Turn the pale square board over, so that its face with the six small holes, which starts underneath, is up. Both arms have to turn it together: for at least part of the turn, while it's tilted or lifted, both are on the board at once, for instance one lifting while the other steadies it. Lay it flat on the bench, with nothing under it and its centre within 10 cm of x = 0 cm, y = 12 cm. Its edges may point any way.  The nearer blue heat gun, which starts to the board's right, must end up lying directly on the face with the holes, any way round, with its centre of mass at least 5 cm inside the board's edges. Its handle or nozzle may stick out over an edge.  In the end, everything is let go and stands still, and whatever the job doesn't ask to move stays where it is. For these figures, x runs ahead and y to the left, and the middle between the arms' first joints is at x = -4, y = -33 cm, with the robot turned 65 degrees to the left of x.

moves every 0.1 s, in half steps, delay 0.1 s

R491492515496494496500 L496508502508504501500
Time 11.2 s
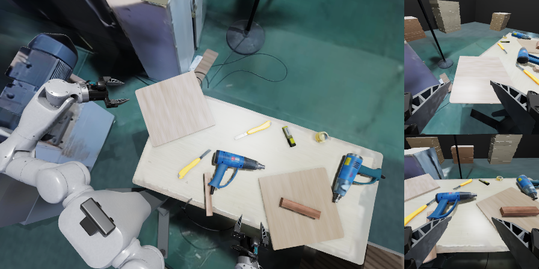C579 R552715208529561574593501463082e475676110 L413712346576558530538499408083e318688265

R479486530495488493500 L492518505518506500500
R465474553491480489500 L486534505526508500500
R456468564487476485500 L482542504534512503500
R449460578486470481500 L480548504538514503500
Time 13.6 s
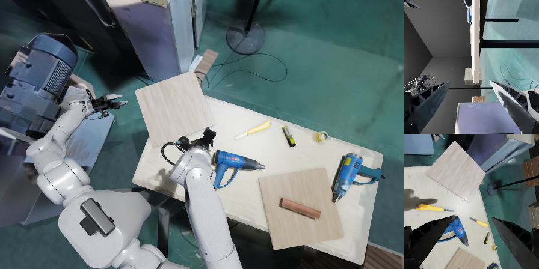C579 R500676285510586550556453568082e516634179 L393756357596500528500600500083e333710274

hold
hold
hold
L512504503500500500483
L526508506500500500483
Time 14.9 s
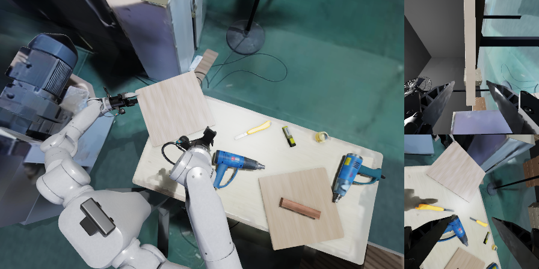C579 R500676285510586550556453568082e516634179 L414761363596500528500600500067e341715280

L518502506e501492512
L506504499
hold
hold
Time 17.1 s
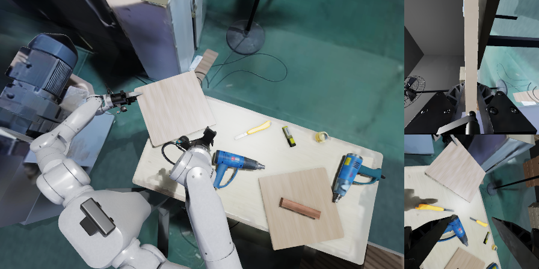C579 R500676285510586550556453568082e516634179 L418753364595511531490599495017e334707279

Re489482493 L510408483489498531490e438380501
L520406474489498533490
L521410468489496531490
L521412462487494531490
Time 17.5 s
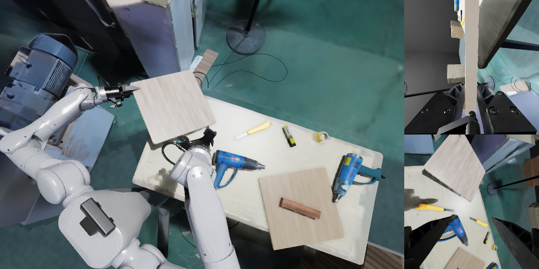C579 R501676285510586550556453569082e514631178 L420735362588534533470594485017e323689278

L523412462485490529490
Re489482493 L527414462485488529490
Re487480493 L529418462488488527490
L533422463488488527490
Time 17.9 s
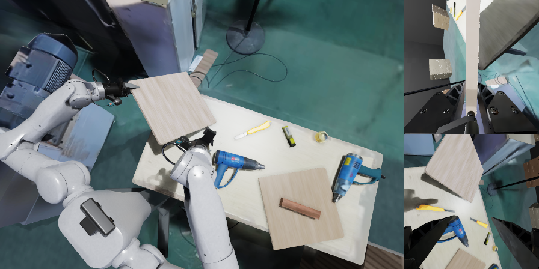C579 R500676285510586550556454569082e514630178 L423719356574556536453583469018e321684277

L535424463486486525490
R486502505 L537428465486486525490
R473502510 L537432465484486523490
R452502518e482474521 L537438465484484521490
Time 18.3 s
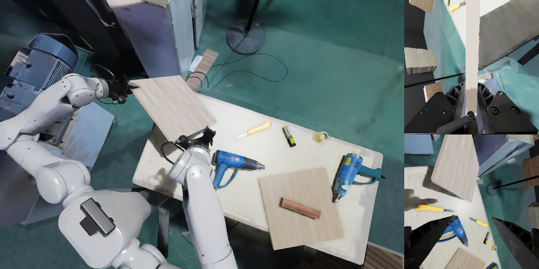C579 R499676286510586551556453568082e512628179 L428706349557573537444568452018e327677288

R442504523e475468528 L535444467484482521490
R442502521 L533454473484484519490
R444504521 L528460476487486515490
R454504516 L520472482489490509490
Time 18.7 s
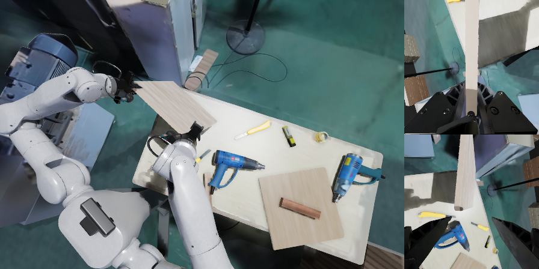C579 R488676290510586551556453568082e509624184 L434696344541585534443553437017e337666300

R467504511e475474512 L515480485491492507490
R483502507e478474502 L509488491496496504490e514472505
R500496502 L505494494e502482498
L500498496
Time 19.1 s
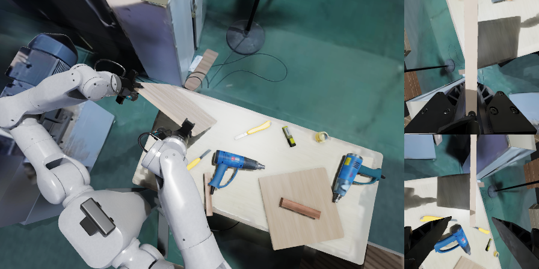C579 R483676292510586550556453569082e505621187 L436693342536588532445547431017e342660304

L500498496
L502498496
L502498496
L502498496
L502498496
L500498496
L500498496
L500500496
L500500496
L500500496
R503512508500498500484 L500500496
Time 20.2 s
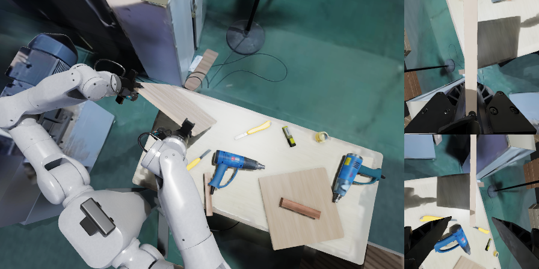C579 R483676292510586550556453569082e505621187 L436693342535588532445547431016e342659304

R505526516502498500484 L500500496
R508546525500498500491
R507560531e491498529
R509560533500498500500e485494533
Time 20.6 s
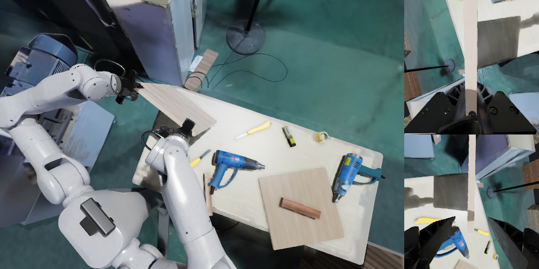C579 R484684297509585551555453569067e506622191 L436693342536588532445547431016e342659304

R511552531
R506540523
R503536516
R501518510e491494513
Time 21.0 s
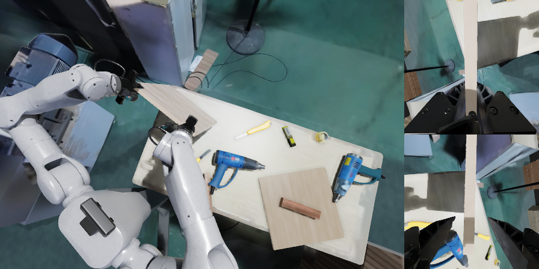C579 R486691301510585552554452569067e505623195 L436693342536588532445547431016e342659304

R500508504e490490505
hold
hold
hold
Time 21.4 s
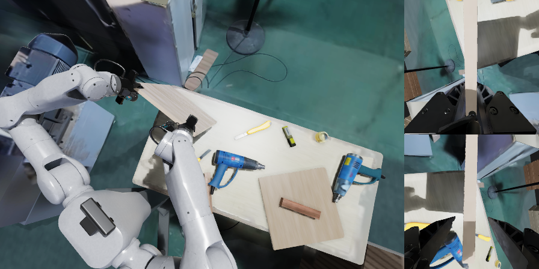C579 R486693302510585552554452569067e504622196 L436693342536588532445547431016e342659304

hold
R500500502500500498460
R500500500500500498460
R500500500500500498460
R500500498500500500467
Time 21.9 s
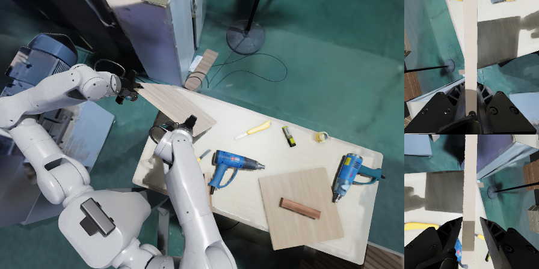C579 R486693302510585552554452569027e504622197 L436693342536588532445547431016e342659304

R500500500500500500479
R502498502502500500485
R502498502502500500485
R502498502500500500485
hold
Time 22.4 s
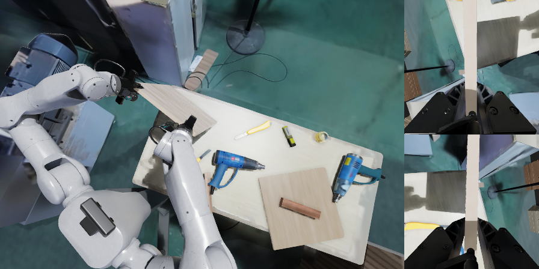C579 R486693302510585552554452569016e504622197 L436693342536588532445547431016e342659304

hold
hold
hold
R511490511496500504490 L509492509494500503490
R522482522491498507490 L519484518489498507490
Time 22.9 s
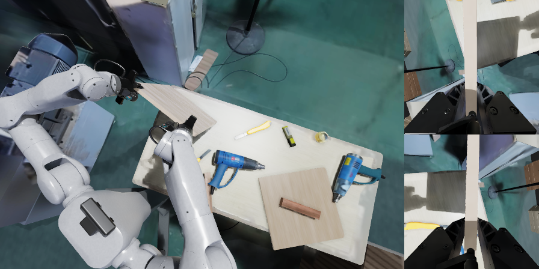C579 R486693303509586550554454570016e503622198 L437692342535589530445546431016e345656305

R536468529487492511490 L523468512485490513490
R545458532483486513490 L524458504483484515490
R550444524483480513490 L523442484483478511490
R552432521487476509490 L521430470487474509490e546398478
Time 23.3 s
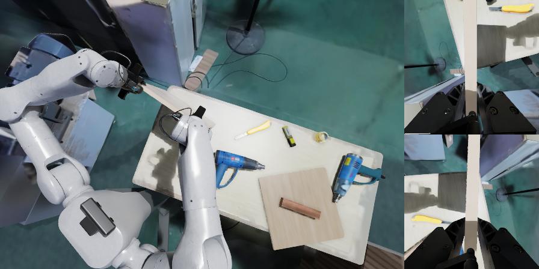C579 R493687306497592539551468580016e500622204 L440687341525595520447531421016e353647307

R547448510489476507490 L516442453492472505490
R542472504489474507490 L511462443493470505490
R531490495489478507490 L509482445494476503490
R524496496494482503490 L508488455498480502490
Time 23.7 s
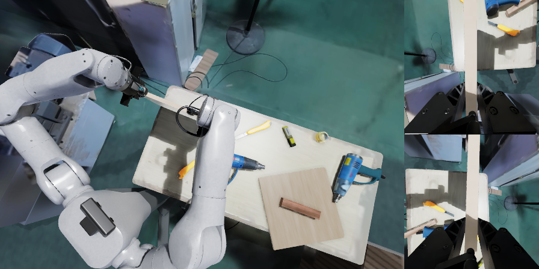C579 R501679306485595527535479591016e498625212 L443680329517598513464519409016e359632303

R514508499496492502490 L508502477500490500490
R502520504 L500508498
R500520502 L501514506
R500514500e494494499 L502512504
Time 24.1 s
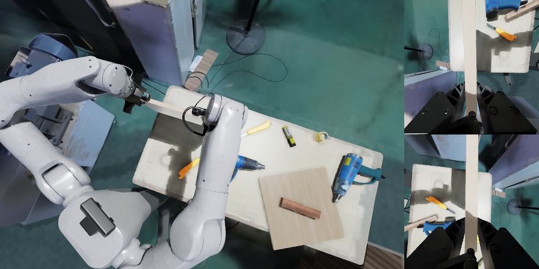C579 R504681305483596523530483594016e498628216 L443681324515598512470516406017e360626298

R500508502e492492501 L501506506e499484486
R502502502 L503502508e500480482
R500502504 L501500508
R500504502 L501500508
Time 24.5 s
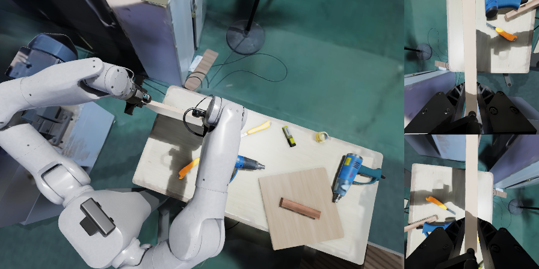C579 R504684305482596523530483594016e497627216 L443684324515598512470516406016e360624297

L501498506
R502496502 L503496506e501488490
R502494502 L503494508e501488490
R500494502 L501492508
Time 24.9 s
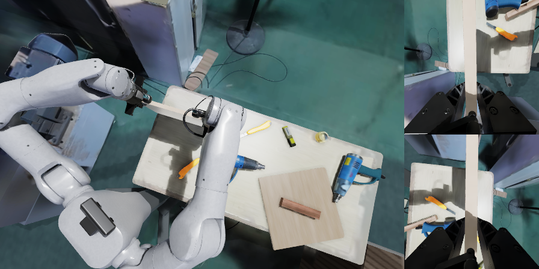C579 R504685305483596523530483594016e498627215 L443685324515598512470516406016e360623296

R502494504 L503494508
R502494504 L503494508
R502494504 L503494508
R502494502 L503494508
R502494502 L503494508
R502496502 L501494506
R500496502 L501494506
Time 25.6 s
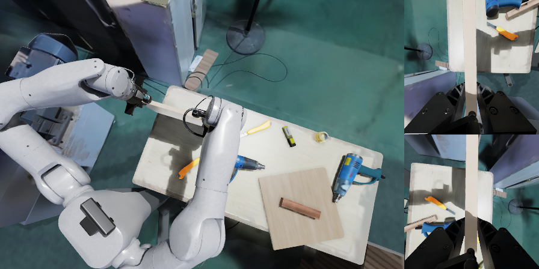C579 R504685305483596523530483594016e498627215 L443685324515598512469517406016e360623296

R500496500 L502496504
R500496500 L502496504
R500496500 L502496504
R500496500 L502496504
R500496500 L502496504
R500496500 L502496504
L502496504
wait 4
L500500500500498498525
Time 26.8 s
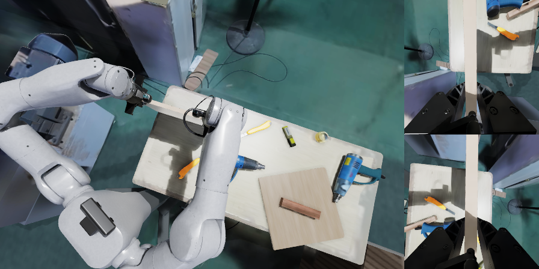C579 R504685305482596524530482594016e498627215 L444684325515598513470517406016e360622295

L500500500500498500525
L498504496498500500520
L496508496
L496508496
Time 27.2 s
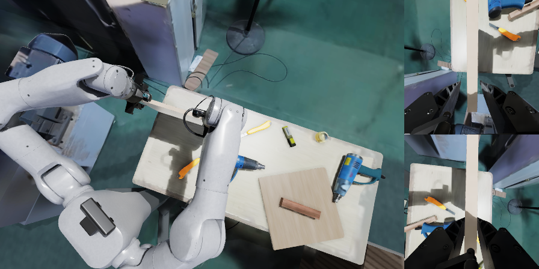C579 R504685305482596524530482594016e498627215 L444683325516598515470519406040e360623295

L496506496
L496508496
L498508496495502493500
L498510496491504485500
L499510494488504475500
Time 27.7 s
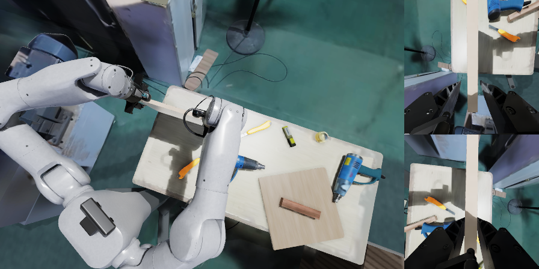C579 R504685305482596524530482594016e498627215 L444683326520597513470519407041e357625296

L501510492485506467500e440552503
L503508490483508460500e434566500
L498510496483506460500
L501510492482508458500
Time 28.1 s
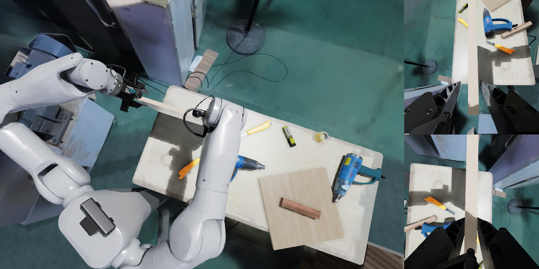C579 R504685305482596524530482594016e498627215 L445683325544590504470519406041e345637297

L503510492482508458500
L505510488482510456500
L505510486482510456500
L507506487482510456500
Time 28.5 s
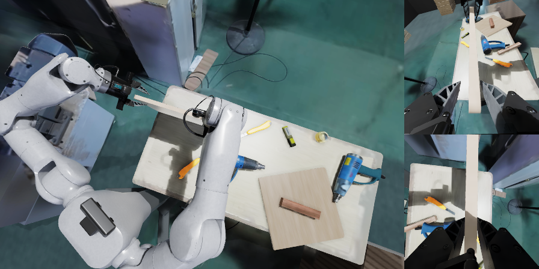C579 R504685305482596524530482594016e498627215 L446684326572569492471519406041e337667298

L507502487482510454500
L505504488483510460500
L505510490483508466500
L503508492488506475500
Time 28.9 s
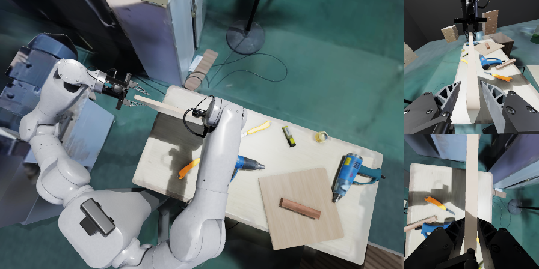C579 R504685305482596524530482594016e498627215 L447684325586547483471519406041e338691296

L501508492489506483500
L501508492493504491500e495510490
L501508492e493500493
L499510492
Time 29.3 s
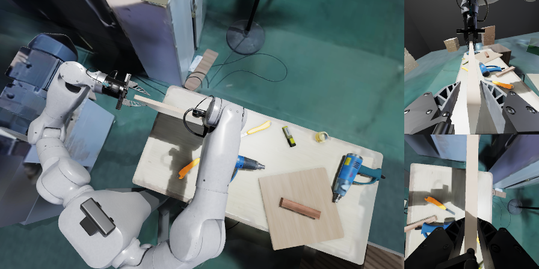C579 R504685305482596524530482594016e498627215 L447684325591536479471518406041e339698293

L501506492
L501508492
L501508492
L501506492
L501506492
L501506492
L501506492
L501506492
L501506492
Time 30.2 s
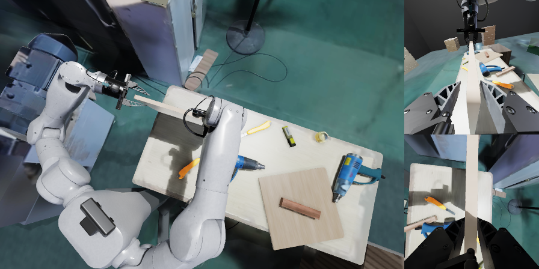C579 R504685305482596524530482594016e498627215 L447684325591536479471518406041e338698293

L501504494
L500502498
hold
hold
L500502498500500500460
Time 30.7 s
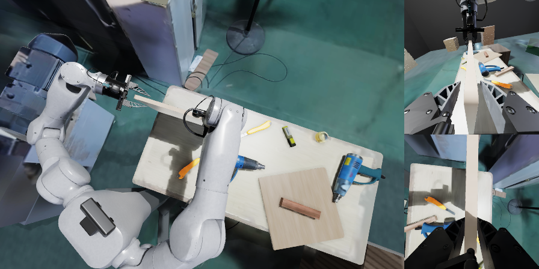C579 R504685305482596524530482594016e498627215 L447685324590537478470517406041e338698293

L500502498500500500460
L500500500500500500474
L500500500500500500485
L500500500500500500484
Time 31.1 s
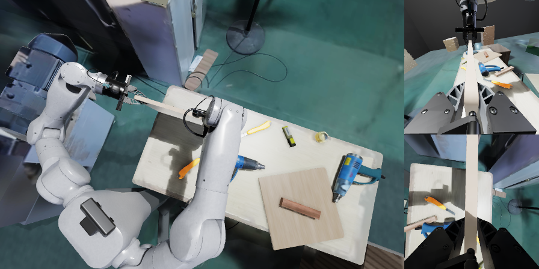C579 R504685305482596524530482594016e498627215 L447685324590537478470517406016e338698293

L500500500500500500484
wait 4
R500500500500500500540
R500500500500500500540
R500504498498500500540
R500508496496500500539
R500508496498500500525
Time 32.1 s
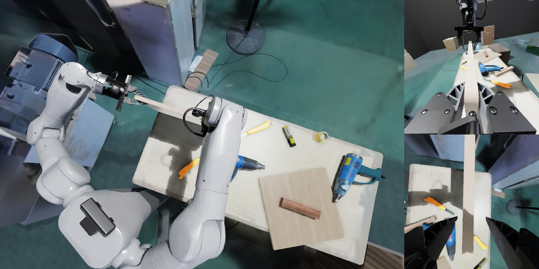C579 R504683306482595525530481593065e498627215 L447685324590537478470517406016e338698293

R500510496498500500511
R502508496
R502506496
R502508496
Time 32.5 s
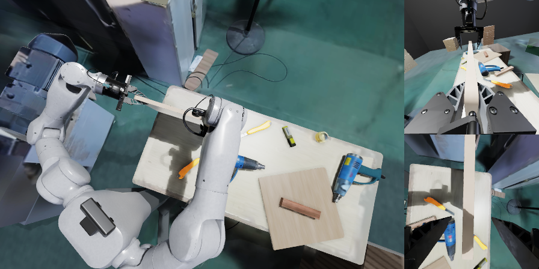C579 R504683306482595525530481593082e497627215 L447685324590537478470517406016e338698293

R500508496
R500508496
R500508496
R513492489
R523474484
R546452474
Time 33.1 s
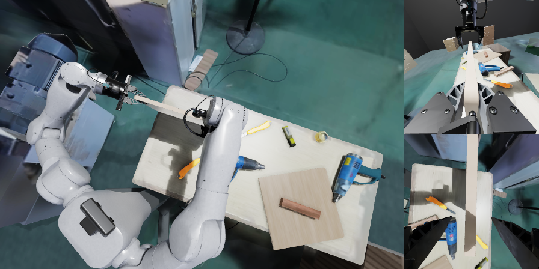C579 R505683304482596523530483594082e498627215 L447685324590537478470517406016e338698293

R563438465500500500500
R583460449498500496500 L510492499496494504490
R590488440497500494500 L518484496491488507490
R593510428491500493500e481472488 L527476488487484513490
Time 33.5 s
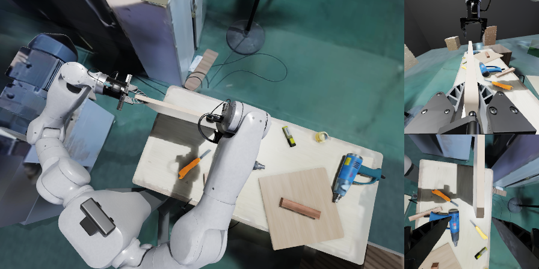C579 R517675296482596522528484595082e498626213 L448684324591537480474513404016e339697294

R597518426489500489500e484480495 L533470487485480515490e500456522
R588540431487498487500 L527474484481474512490e499468516
R576558436487498489500 L517480485479472510490
R551584446489498493500 L503492488477472506490
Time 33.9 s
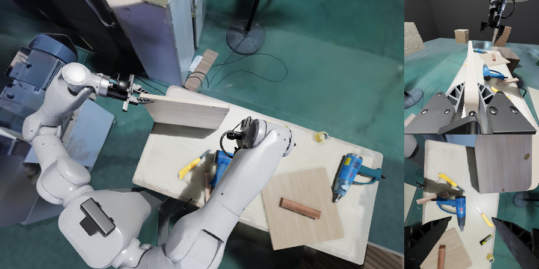C579 R535681282489598515525488596082e496623211 L454680324590543491492496400016e338692296

R532600455491498493500 L495500492476470502490
R513610467490496495500 L485508493476470498490
R502610474490496495500 L480512494476470496490
R494616479488498495500 L474518498474470494490e474526456
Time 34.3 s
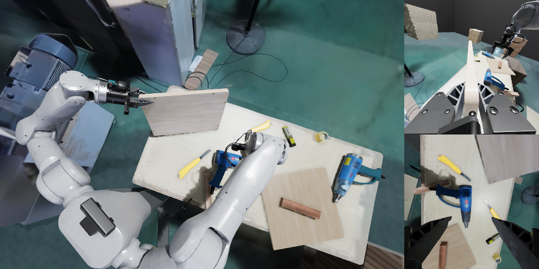C579 R542701275495599509523493597082e498624210 L452680323590544504516477404016e334691292

R490616481488498495500 L470522499472470494490
R491606483490496495500e517526512 L466530501471470489490
R491594483492498497500e519530510 L462534499473472488490
R489570491496500502500 L456544500471474485490e466522413
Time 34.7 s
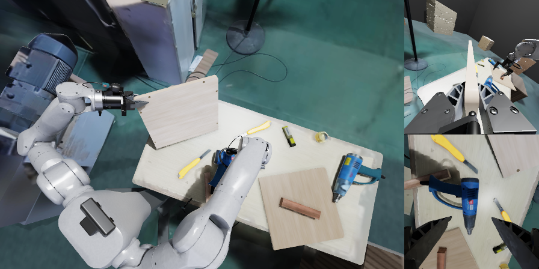C579 R541722272500600502521498598082e500627213 L445686324590541515534456417016e329699280

R495552490496498500500 L454548502469474485490e460508404
R498528496 L450558502467476483490
R498510496 L448564499468478481490
L448574501466480479490e485506394
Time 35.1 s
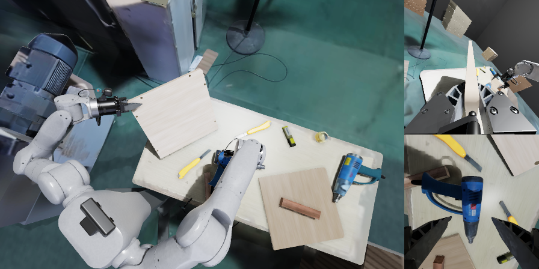C579 R540731270500600500520500598082e501631215 L435697325591535524542435436016e324705262

L450580500468482477490e482486404
L452590500466484477490
L454596500464484475490
L458604498466488473490e502498454
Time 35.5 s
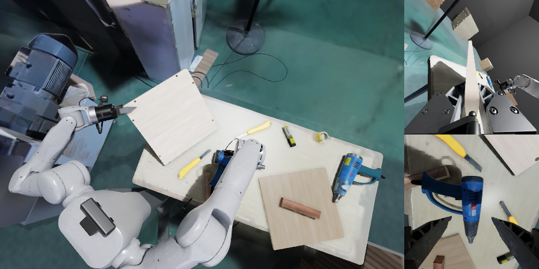C579 R540731270500600500520500598082e501631215 L425714326592526529536416459016e323706244

L460610498468490471490e500494476
L466616499470494471490
L474618498470494471490
L486608499474496474490
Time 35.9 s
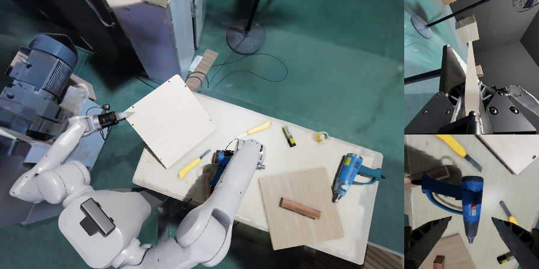C579 R540731270500600500520500598082e501631215 L416737327594514531520404482016e325708239

L492598499478498476490e519530538
L498572502485500483490e513520539
L502550502491502487490
L504536500493502491490
